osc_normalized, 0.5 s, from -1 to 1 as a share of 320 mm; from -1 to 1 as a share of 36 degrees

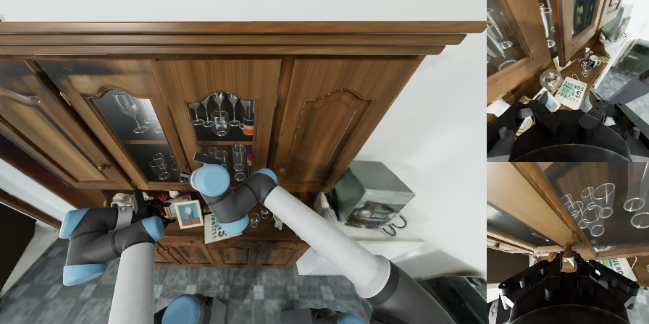R 383 314 526, 55 51 -66, 18 -85 -50, 20. L 305 429 383, 52 -56 -64, -73 -68 0, 85. Camera 17 81 960, 75 6 -66, 8 -100 0

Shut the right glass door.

[0.057, 0.011, -0.001, -0.004, 0.000, -0.097, 0.99, 0.001, 0.001, 0.001, 0.000, 0.000, 0.000, -1.00]
